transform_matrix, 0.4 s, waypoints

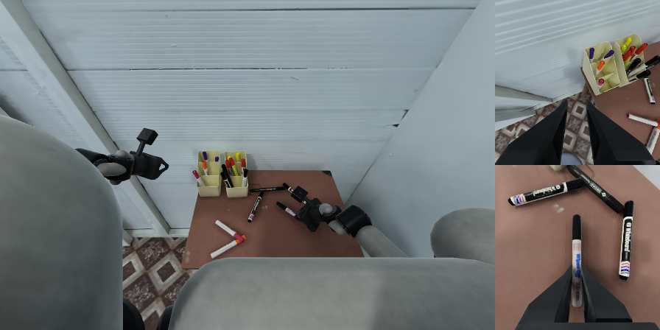R 418 -129 25, 38 42 -82, 76 -65 2, 14. L 509 353 204, 66 -25 -71, -35 -94 0, 29. Base. Camera 63 58 665, 70 0 -72, 0 -100 0
right matrix: 0.528 0.759 0.380 0.418 0.631 -0.650 0.422 -0.129 0.568 0.016 -0.823 0.025; gripper: 0.014
left matrix: 0.661 -0.351 0.663 0.509 -0.248 -0.937 -0.248 0.353 0.708 0.000 -0.706 0.204; gripper: 0.029
base: 0.000 0.000 0.000

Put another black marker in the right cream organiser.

right matrix: 0.528 0.762 0.375 0.416 0.632 -0.647 0.426 -0.129 0.567 0.012 -0.824 0.021; gripper: 0.000
left matrix: 0.662 -0.351 0.662 0.508 -0.249 -0.937 -0.246 0.353 0.706 -0.002 -0.708 0.204; gripper: 0.030
base: 0.000 0.000 -0.001
